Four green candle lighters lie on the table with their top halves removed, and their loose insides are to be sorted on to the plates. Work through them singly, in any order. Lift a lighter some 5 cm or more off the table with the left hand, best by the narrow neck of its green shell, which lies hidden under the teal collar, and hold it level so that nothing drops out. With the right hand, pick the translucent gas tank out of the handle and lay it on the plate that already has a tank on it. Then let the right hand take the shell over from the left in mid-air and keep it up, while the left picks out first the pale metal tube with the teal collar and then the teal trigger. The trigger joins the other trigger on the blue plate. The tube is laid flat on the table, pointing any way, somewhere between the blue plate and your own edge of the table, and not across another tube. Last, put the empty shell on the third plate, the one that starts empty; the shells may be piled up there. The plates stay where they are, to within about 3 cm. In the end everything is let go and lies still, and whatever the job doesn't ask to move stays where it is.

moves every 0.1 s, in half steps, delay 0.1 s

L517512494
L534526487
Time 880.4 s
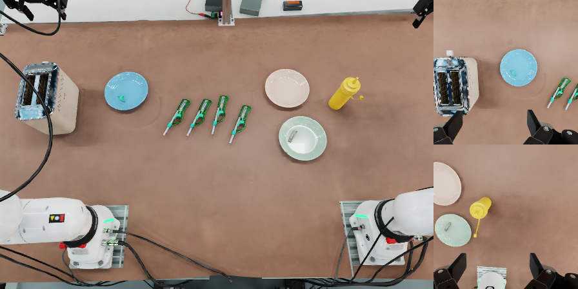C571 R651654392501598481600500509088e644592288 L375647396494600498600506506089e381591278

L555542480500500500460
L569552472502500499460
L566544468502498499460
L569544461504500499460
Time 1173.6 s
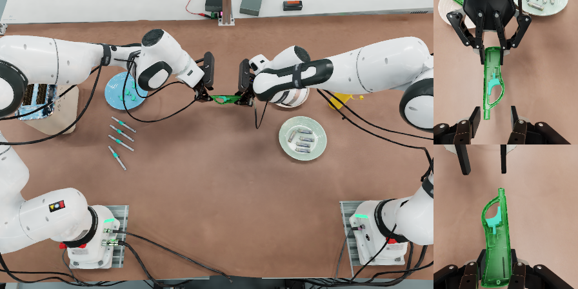C571 R516744384447585504507500600038e614617319 L490730382544590500498501400046e373622322

L532490512498494494500
L532490512498494494500
L530488513498496494500
L528488513499496496500
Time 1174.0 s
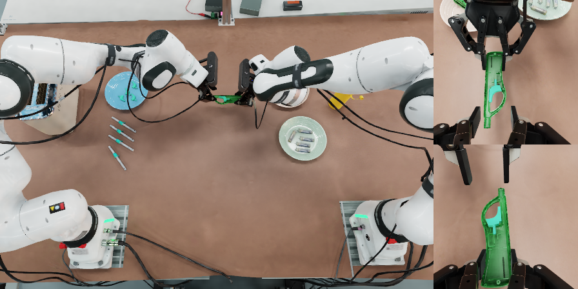C571 R516744384447585504507500600038e614617319 L494731382545589500499500400046e375624323

L522488513
L517488510
L513486509
L510486508
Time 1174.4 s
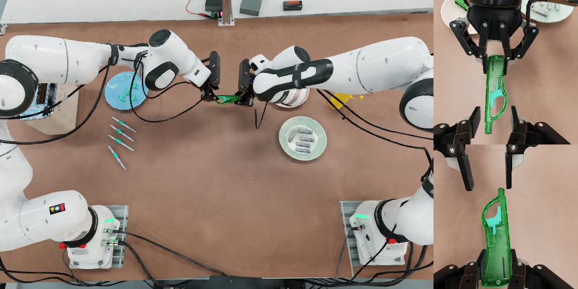C571 R516744384447585504507500600038e614617319 L496731383545589500500500400046e377624324

L510486508
L510486508
L510488506
L507492502
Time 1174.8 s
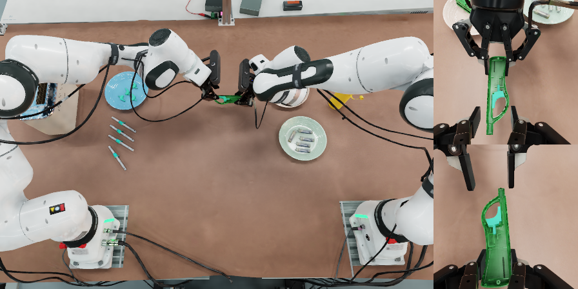C571 R516744384447585504507500600038e614617319 L496730384546589501501500400046e377624324

L504494499
hold
hold
hold
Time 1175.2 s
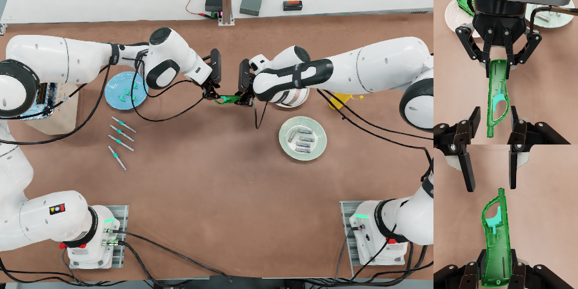C571 R516744384447585504507500600038e614617319 L497729384546589500502499400046e377624324

hold
L512514499
L525528500501500498500
L531534500
L533540502
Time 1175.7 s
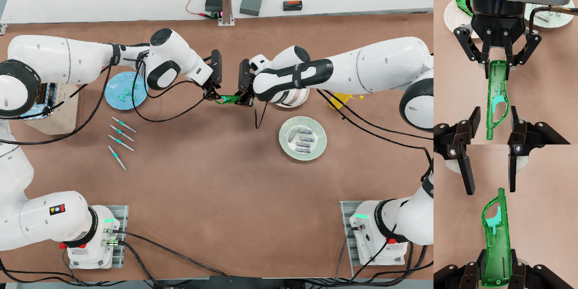C571 R516744384447585504507500600038e614617319 L498730383547588501501500400046e378625324

L530538503
L524534506
L519530508
L513524509
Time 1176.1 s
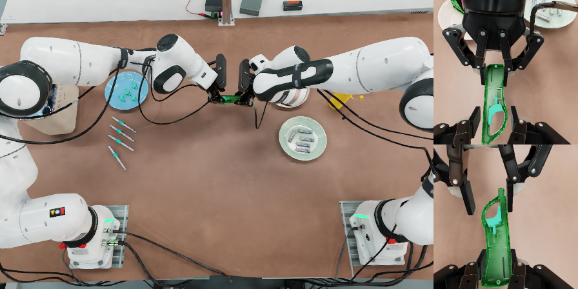C571 R516744384447585504507500600038e614617319 L502735383547588500501500400046e382627326

L510524508
L508524508
L508526506
L508524506
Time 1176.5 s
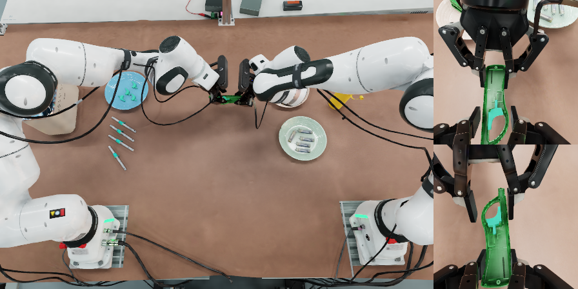C571 R516744384447585504507500600038e614617319 L504737383548588500501499400046e384629327

L505518505
L503514505
L502510508
L500510508
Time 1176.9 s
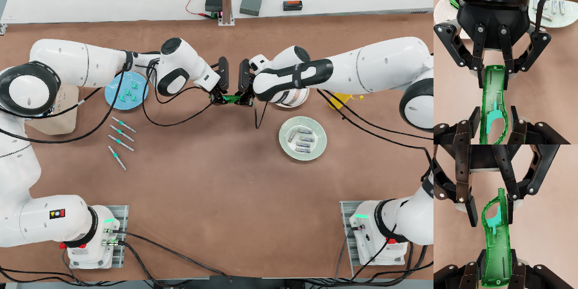C571 R516744384447585504507500600038e614617319 L504739383548588499501499400046e384630327

L500510506
L501508504
L502506501
L502504501
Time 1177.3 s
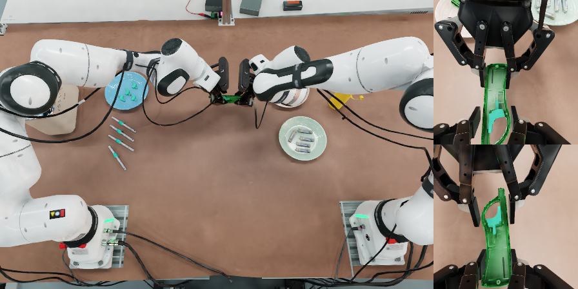C571 R516744384447585504507500600038e614617319 L504740383547588501501500400046e384631328

L501500502500498500460
L501498502500498500460
L498498501500500500460
L498498501500500500469
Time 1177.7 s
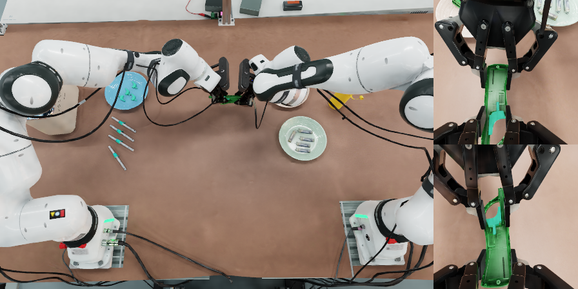C571 R516744384447585504507500600038e614617319 L505740384547588501502500400027e384632328

L498498499500500500478
L498498499500500500478
L498498499500500500478
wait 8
L491488498
L484478500
L464466503
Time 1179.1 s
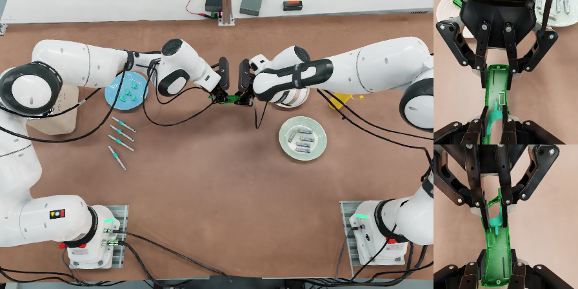C571 R516744384447585504507500600038e614617319 L505740384548588501502500400022e384631328

L443458504
L417458505
L399462501499504504490
L408472497499506504490
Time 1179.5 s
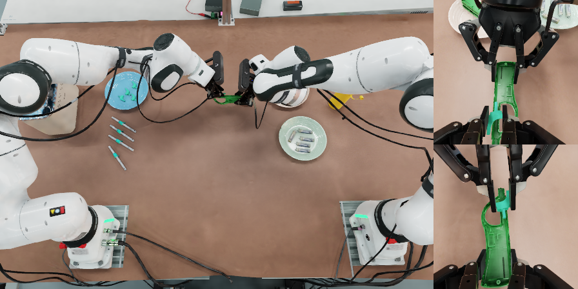C571 R516744384447585504507500600038e614617319 L499735387549587502504500400022e378629327

L408478495499510504490
L409482493497516503490
L406482496496518501490
L402482499496520501490
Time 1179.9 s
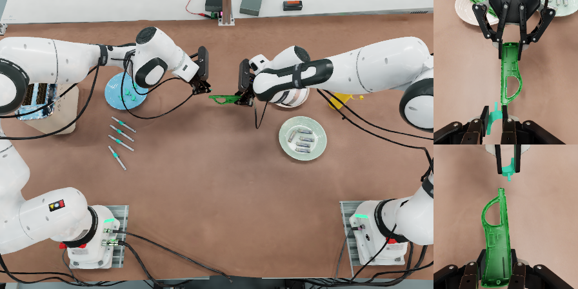C571 R516744384447585504507500600038e614617319 L485732390548588502501501400022e368626324

L401484501496522499490
L405486500495524497490
L438488493495520495490
L445490494494520493490
